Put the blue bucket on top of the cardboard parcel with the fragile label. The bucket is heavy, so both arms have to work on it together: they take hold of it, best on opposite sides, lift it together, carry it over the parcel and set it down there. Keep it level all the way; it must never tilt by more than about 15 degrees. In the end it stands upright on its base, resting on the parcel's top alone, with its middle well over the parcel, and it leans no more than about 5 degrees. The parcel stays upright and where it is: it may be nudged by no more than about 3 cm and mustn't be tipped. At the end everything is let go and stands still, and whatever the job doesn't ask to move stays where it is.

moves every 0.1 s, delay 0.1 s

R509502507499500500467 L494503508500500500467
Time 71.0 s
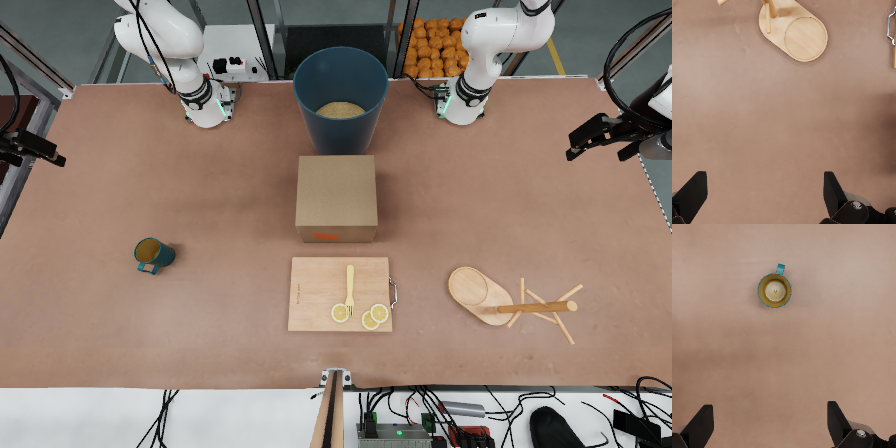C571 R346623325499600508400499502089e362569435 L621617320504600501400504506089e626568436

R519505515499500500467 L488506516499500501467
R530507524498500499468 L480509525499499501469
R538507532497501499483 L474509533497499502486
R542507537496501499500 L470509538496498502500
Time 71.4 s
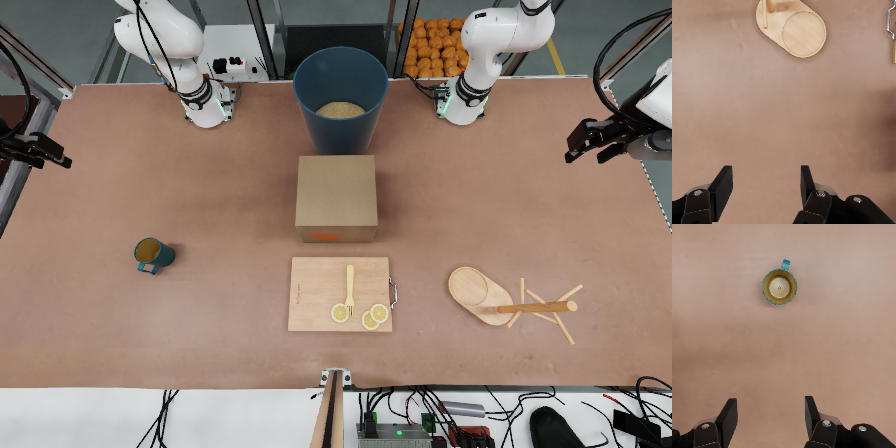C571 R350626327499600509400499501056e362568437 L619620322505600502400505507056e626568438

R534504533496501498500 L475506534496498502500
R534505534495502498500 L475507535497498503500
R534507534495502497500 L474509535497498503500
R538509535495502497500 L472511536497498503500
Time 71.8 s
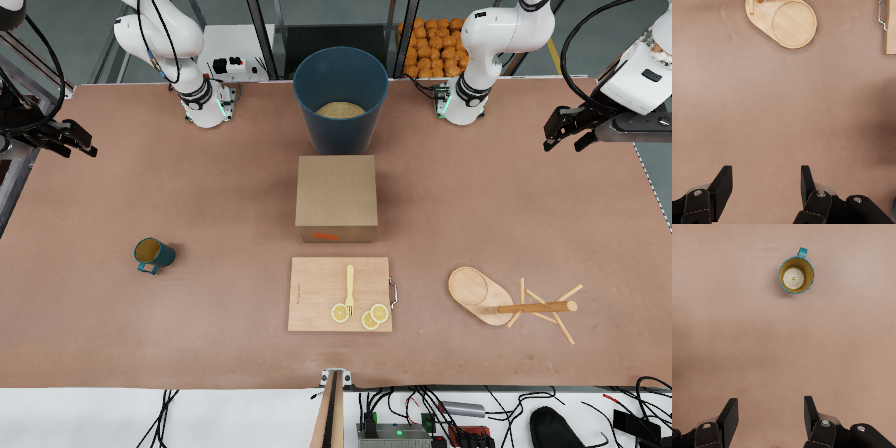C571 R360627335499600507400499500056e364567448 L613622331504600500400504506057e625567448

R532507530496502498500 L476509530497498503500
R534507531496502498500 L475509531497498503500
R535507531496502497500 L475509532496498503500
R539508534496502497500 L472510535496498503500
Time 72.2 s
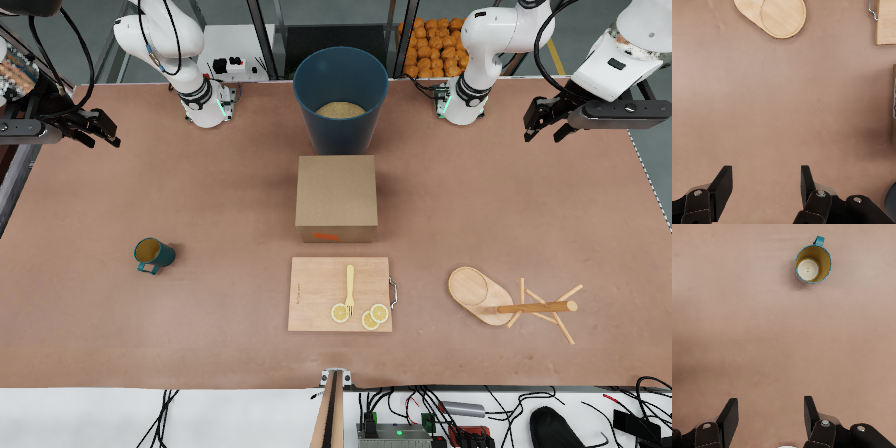C571 R369630342499600505400499500056e365567457 L607625338503600499400503506057e625567456

R531506528496502498500 L476508530496498503500
R532506530496502498500 L476508532496497503500
R534507531495502497500 L475508533496497503500
R538508534495502497500 L473510536497497503500
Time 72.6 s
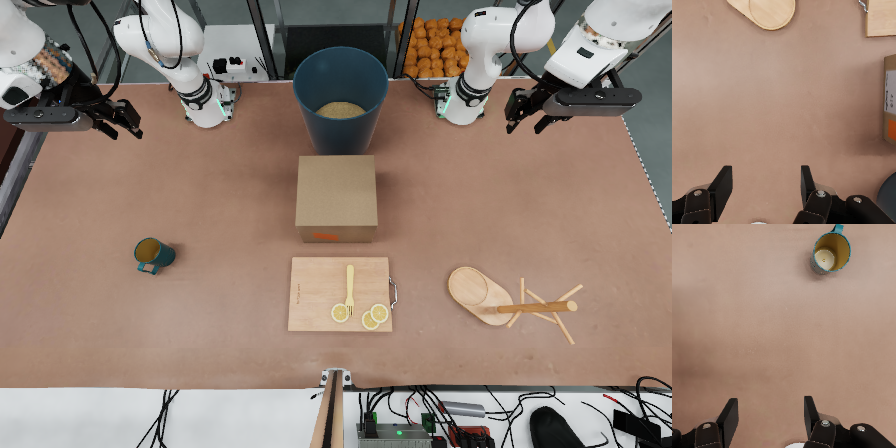C571 R378632350500600504400500500056e366568465 L600628346502600498400502506057e625568464

R531506529496502497500 L477508530497498503500
R531506530496502498500 L477508531497498503500
R532506531495502497500 L476508531496498504500
R536508532495502497500 L473510534496498504500
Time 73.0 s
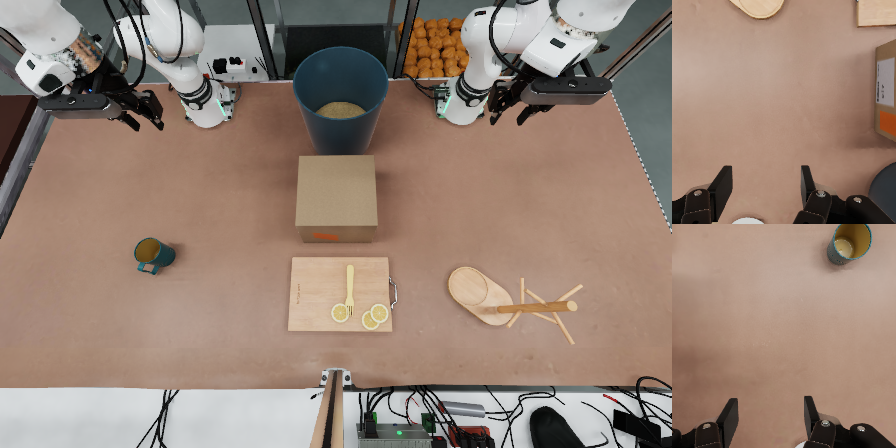C571 R388635357501600502400501500056e366569473 L594630354501600497400501505057e626569471

R530506528496502498500 L477508529496498503500
R530506529496502498500 L477508531496498503500
R532507530495503497500 L476508532496497503500
R536508532495503497500 L473509535496497503500
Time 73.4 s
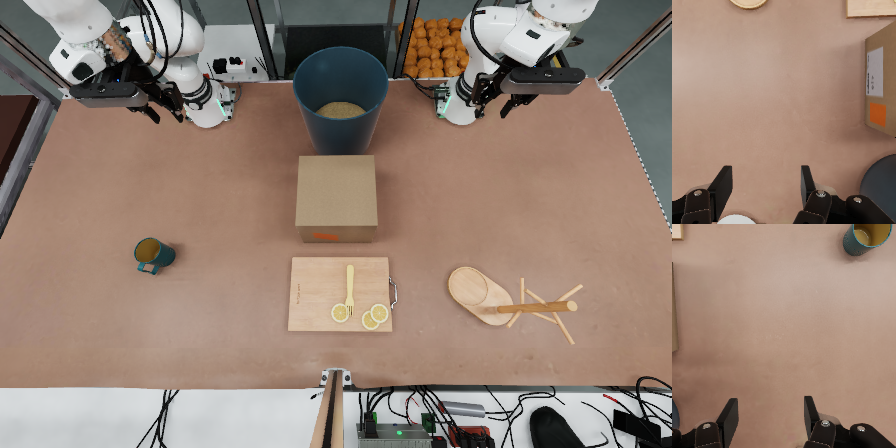C571 R397637365502600500400502499056e366571480 L588633362500600495400500505057e627571478

R529506527496502497500 L478508529497497503500
R530506529496502498500 L478508530496498503500
R531506530495502497500 L477509531496498503500
R535507532495502497500 L474510534496498504500
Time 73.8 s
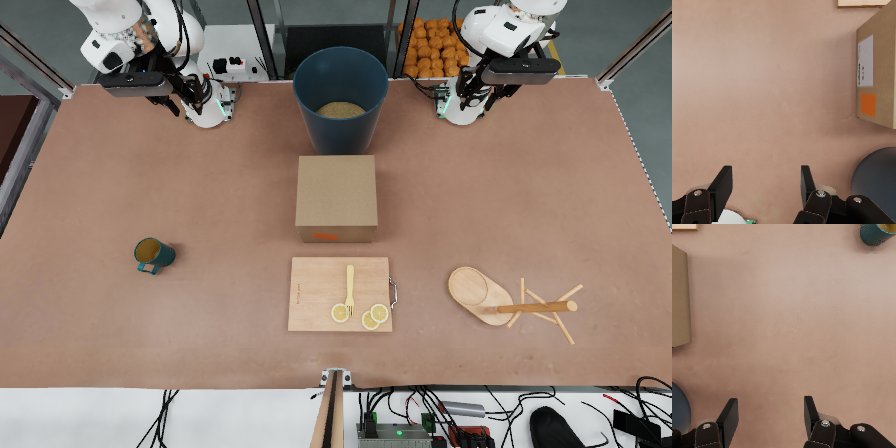C571 R406639372503600498400503499056e365573486 L582636369499600494400499504057e628573484

R528506527496502497500 L478508529497498503500
R528506528496502498500 L478508530496498503500
R530506528496503497500 L477508531496497503500
R535507531495503497500 L474509534496497504500
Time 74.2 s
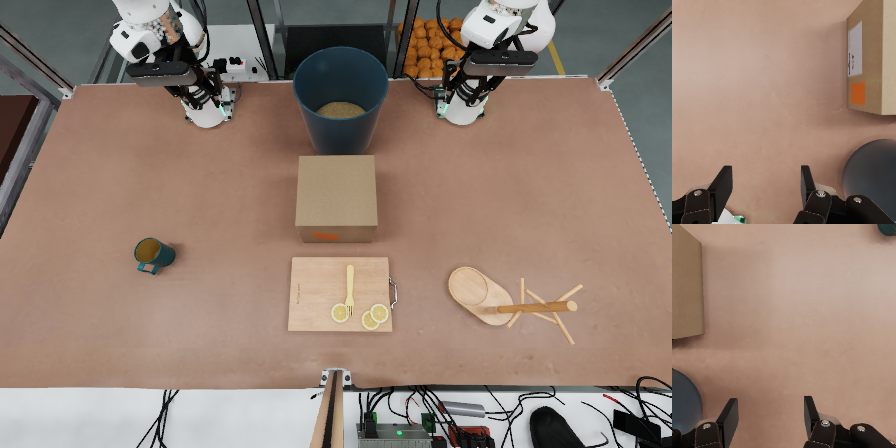C571 R416642380503600496400503499056e364576491 L576639377498600493400498504057e629576490

R528506526496502497500 L479507529496497503500
R528506527495502497500 L480508529496498503500
R529506528496502497500 L479508530496498504500
R533507530495502497500 L475510533496498504500
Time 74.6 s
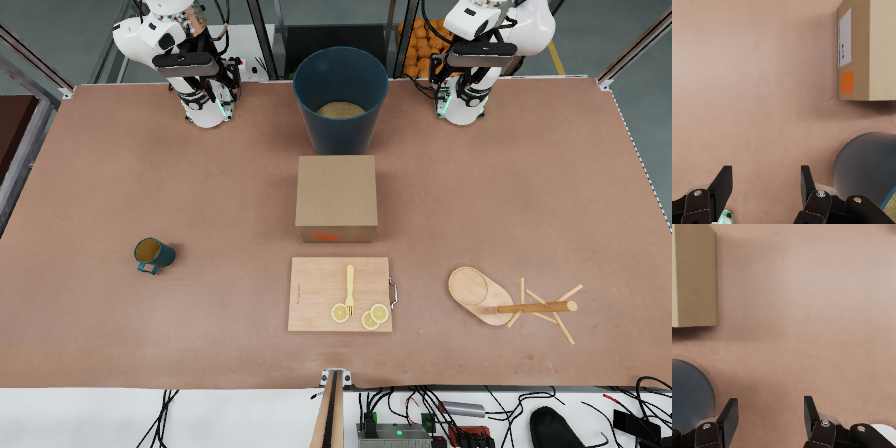C571 R425644387504600494400504499056e363578495 L569642385497600491400497503057e631579495

R526506525496502497500 L480508528497498504500
R527506526496502497500 L480508529496497503500
R528506527496503497500 L479508530496497504500
R533507530496503497500 L476510533496497504500
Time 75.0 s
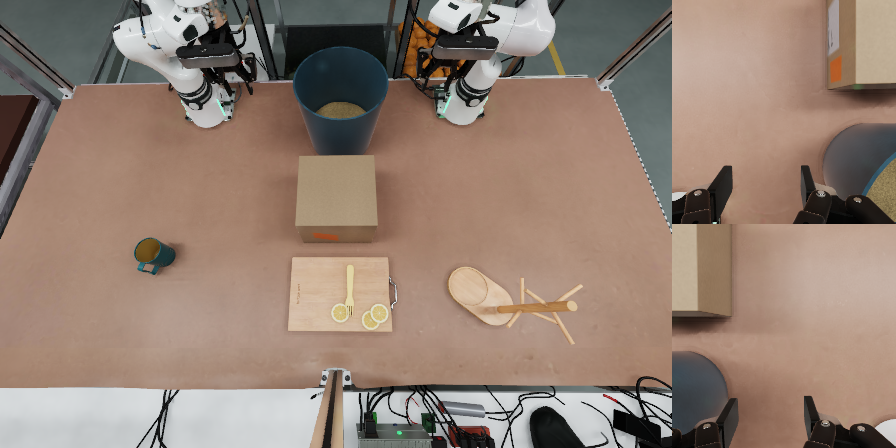C571 R434647395505600491400505499056e362580498 L563645393496599490400496503057e633582499

R527505524496503497500 L480508527496498503500
R527505525496502497500 L480508528496498503500
R528505526496502497500 L479508529496498504500
R532506529496502496500 L476510532497497504500
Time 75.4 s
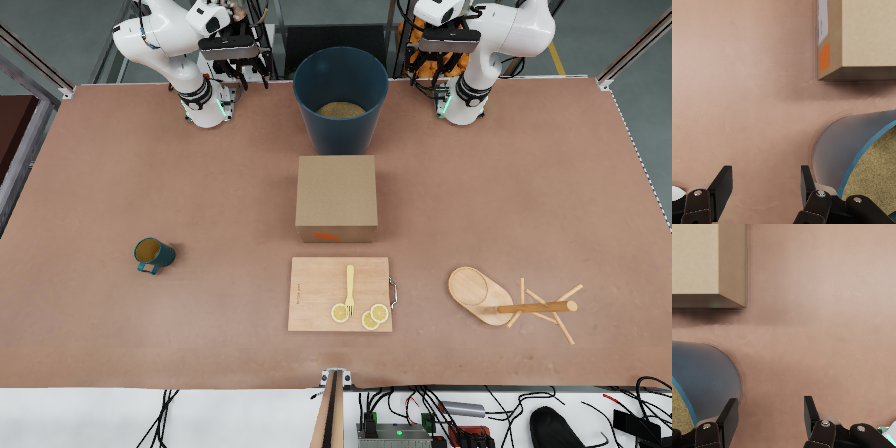C571 R444649402506599489400505499056e362581500 L557647401495599488400495503057e635584502

R526505524496502497500 L481508526497498504500
R527504524496502497500 L481508527497498504500
R527503524496503497500 L481508526496498504500
R528502524497503496500 L481508527496497504500
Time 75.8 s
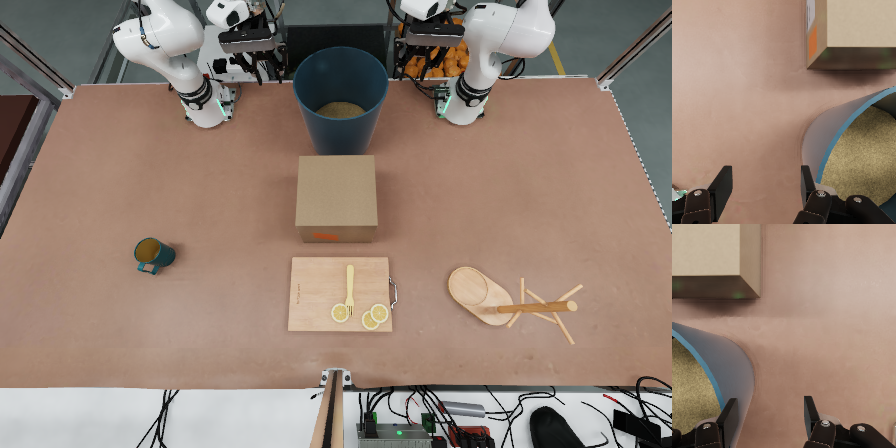C571 R452652409506599487400506498056e362582501 L551650408494599487400494502057e637586505

R527501522497502497500 L483507525496497503500
R521499516498502497500 L488505519497497503500
R518498513498502497500 L490503515497498503500
R516497511499502497500 L491503513498498504500
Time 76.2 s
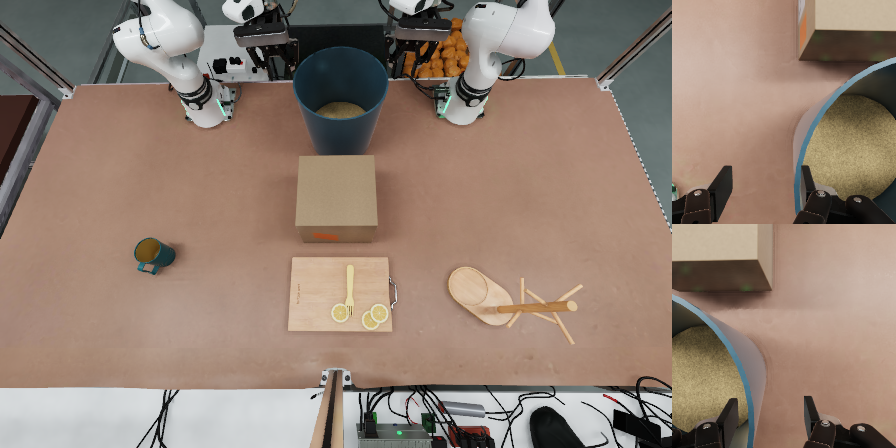C571 R459654415507599485400507499056e362583502 L546653415493599485400494502057e638588506

R515497510499502497500 L492503512498498504500
R514497510499502497500 L493503512498498504500
R514497509499502497500 L494502511498498503500
R513497509499502497500 L494501511498498503500
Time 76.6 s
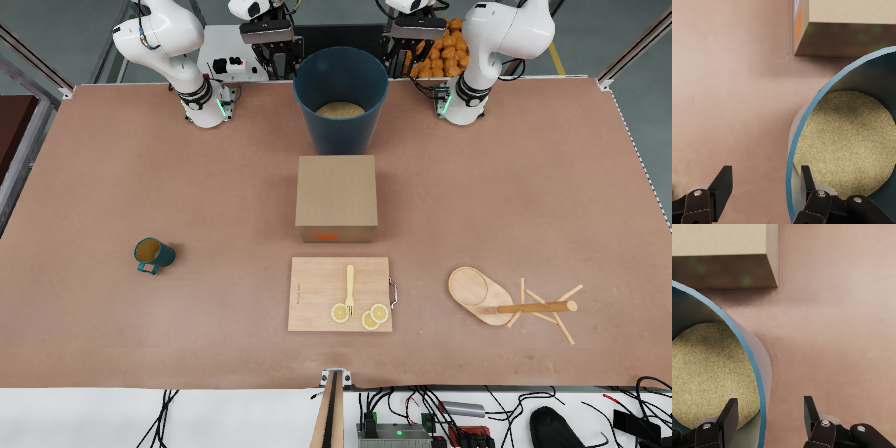C571 R462655418508598483400507499056e363583503 L544654417493599485400493502057e639589507

R513497509500502497500 L494501510498498503500
R513498508500502497500 L493501510498498503500
R511497506 L495500508498498503500
R509497505 L496499507498498503500
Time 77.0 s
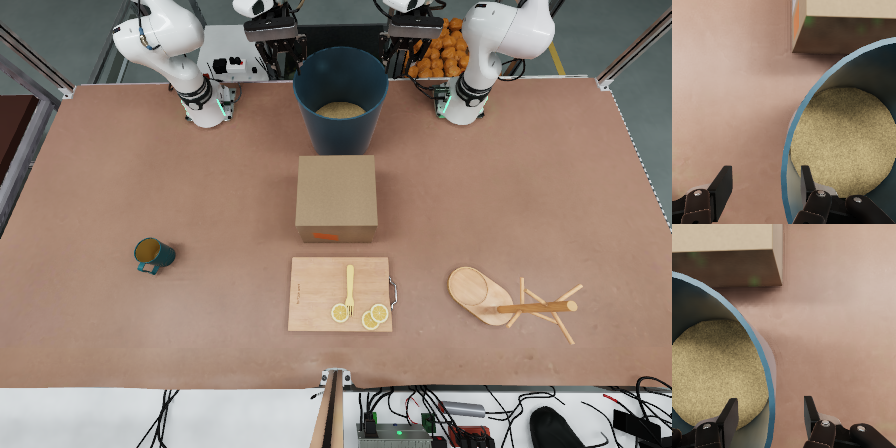C571 R464655420508598483400508499056e363583503 L542655419493599484400493501057e639589507

R507496503 L497499505498498503500
R507496503 L497498505498498504500
R506496502 L498498505498498504500
R506496502 L498498505498498503500
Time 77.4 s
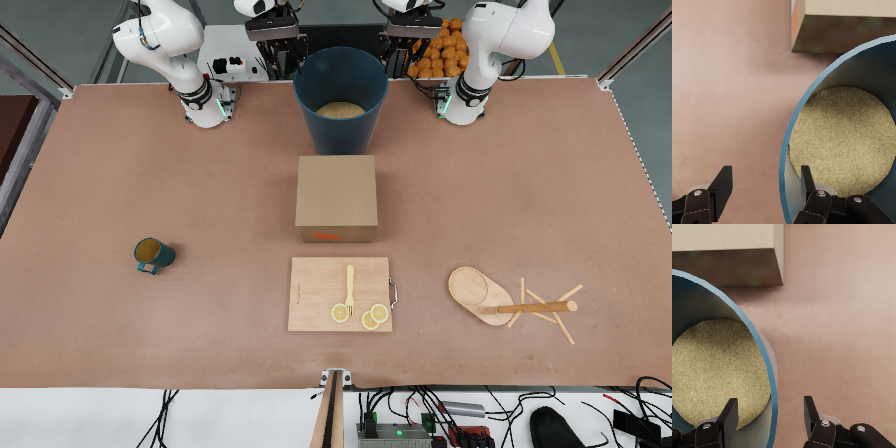C571 R465655420508598482400508499056e363583503 L542655420492598484400492501057e639589507

R505497502 L500499504498499502500
R503498501 L501500502
hold
hold
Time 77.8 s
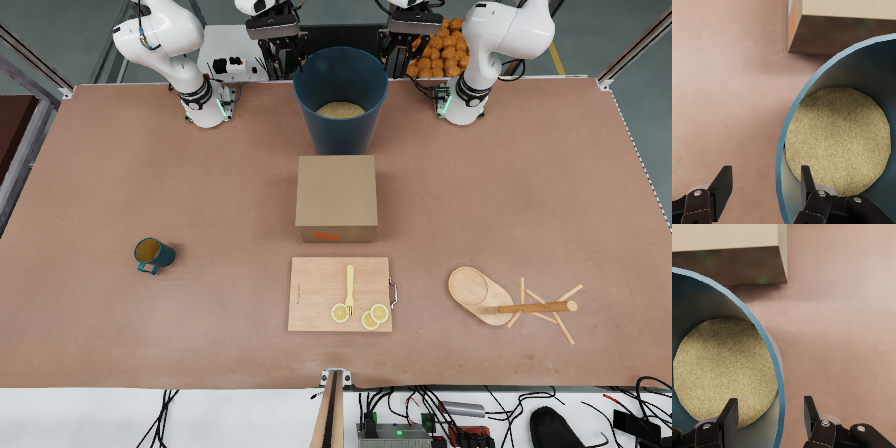C571 R466655421510598483401510500056e363583503 L542654421490598482400490500057e640591509

hold
hold
hold
hold
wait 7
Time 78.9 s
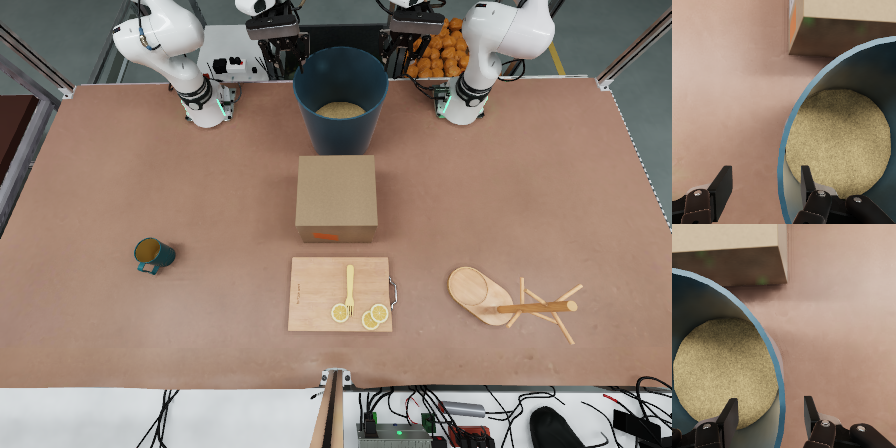C571 R466655421510598483401510500056e363584503 L542654421490598482401490500057e641592510

hold
hold
L498499500
L498498500
L499498500
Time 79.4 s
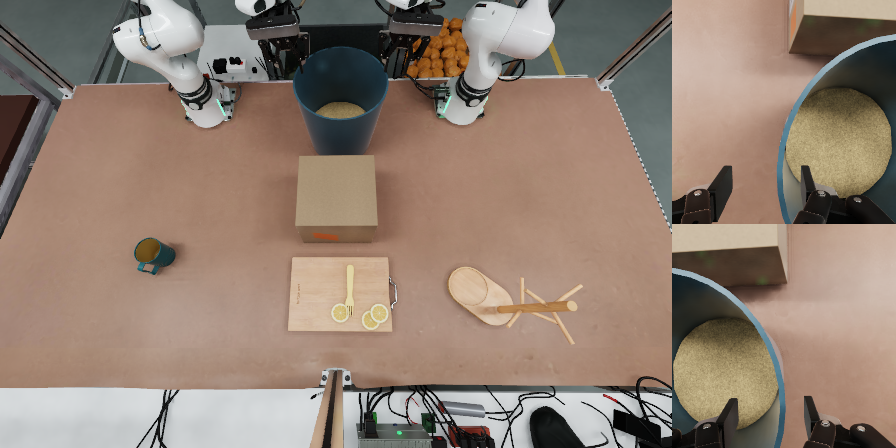C571 R466655421510598483401510500056e363584503 L542655421490598483400490500057e640591509

hold
hold
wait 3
R498514502 L497514501
R497529504 L493528504
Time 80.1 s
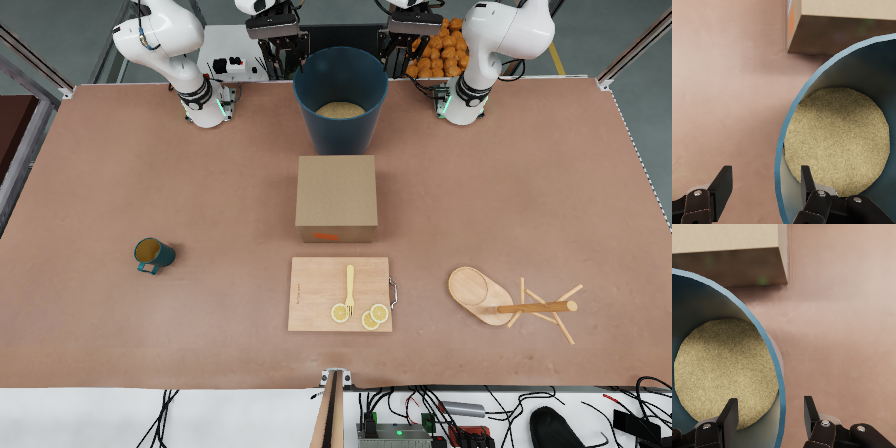C571 R466655421510598483401510500056e363584504 L541655421490598483401490500057e640591509

R497532504 L493532504
R497539502 L494540504
R498538501 L496540502
R499537501 L497539502
